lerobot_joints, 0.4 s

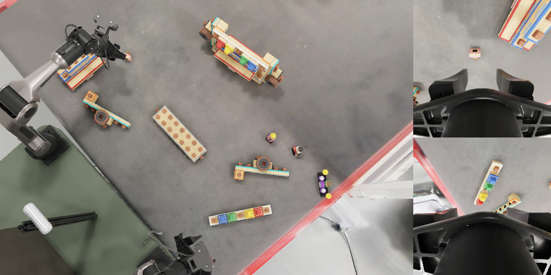R joints -12 43 -43 0 59 1, 190 -343 217, 57 -10 -82, 22 98 3, 76. L joints 7 104 -84 4 63 -17, 395 363 148, 24 10 -97, -38 92 0, 50. Camera 304 -226 1498, 10 10 -99, 74 -68 0
{"right_j1.pos": -11.9, "right_j2.pos": 42.5, "right_j3.pos": -42.7, "right_j4.pos": 0.1, "right_j5.pos": 58.6, "right_j6.pos": 1.1, "right_grip.pos": 89, "left_j1.pos": 7.0, "left_j2.pos": 103.9, "left_j3.pos": -83.8, "left_j4.pos": 4.4, "left_j5.pos": 62.6, "left_j6.pos": -17.3, "left_grip.pos": 58}

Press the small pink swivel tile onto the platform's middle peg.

{"right_j1.pos": -11.5, "right_j2.pos": 45.2, "right_j3.pos": -42.7, "right_j4.pos": -1.3, "right_j5.pos": 57.0, "right_j6.pos": 1.6, "right_grip.pos": 90, "left_j1.pos": 7.0, "left_j2.pos": 103.9, "left_j3.pos": -83.8, "left_j4.pos": 4.4, "left_j5.pos": 62.6, "left_j6.pos": -17.3, "left_grip.pos": 58}
